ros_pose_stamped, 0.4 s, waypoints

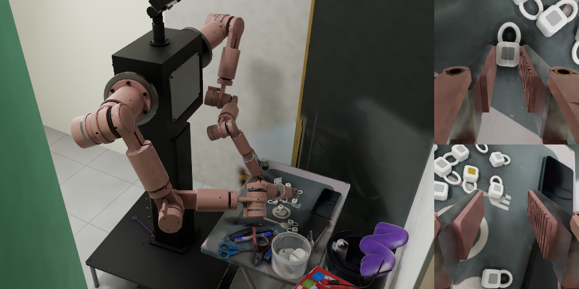R 483 28 86, 19 73 -65, 90 13 41, 35. L 368 117 21, 38 20 -90, 45 -90 -1, 18. Base. Camera 687 -1160 1124, -32 76 -57, 92 38 0
right_pose: {position: {x: 0.4831, y: 0.0278, z: 0.0864}, orientation: {x: -0.534, y: -0.736, z: -0.388, w: 0.154}}
right_gripper: {position: 0.0351}
left_pose: {position: {x: 0.3679, y: 0.1167, z: 0.0210}, orientation: {x: -0.950, y: -0.222, z: -0.212, w: 0.055}}
left_gripper: {position: 0.0182}
base: {forward: 0.0000, left: 0.0000, turn_left: 0.000}

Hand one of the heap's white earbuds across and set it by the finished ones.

right_pose: {position: {x: 0.4830, y: 0.0278, z: 0.0865}, orientation: {x: -0.534, y: -0.735, z: -0.388, w: 0.154}}
right_gripper: {position: 0.0359}
left_pose: {position: {x: 0.3676, y: 0.1182, z: 0.0254}, orientation: {x: -0.950, y: -0.224, z: -0.211, w: 0.056}}
left_gripper: {position: 0.0124}
base: {forward: -0.0001, left: 0.0002, turn_left: 0.000}
